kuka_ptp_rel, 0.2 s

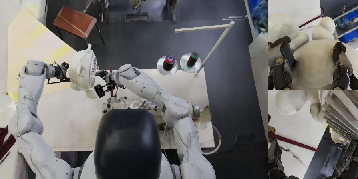R joints -16 -91 3 -45 -90 -43 -7, 508 159 172, 11 68 -72, 74 43 52, 120. L joints 19 -50 -18 -38 -59 47 -52, 567 324 186, 26 -55 -79, 90 -16 40, 73. Camera 62 -28 1394, 31 0 -95, -2 -100 0

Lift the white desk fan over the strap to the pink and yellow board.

R: PTP_REL {A1 0.81, A2 -4.39, A3 -2.74, A4 3.20, A5 3.58, A6 1.49, A7 1.68}
R: GRIP(119.9)
L: PTP_REL {A1 -0.90, A2 1.42, A3 1.95, A4 2.46, A5 2.10, A6 -1.85, A7 -4.41}
L: GRIP(71.4)
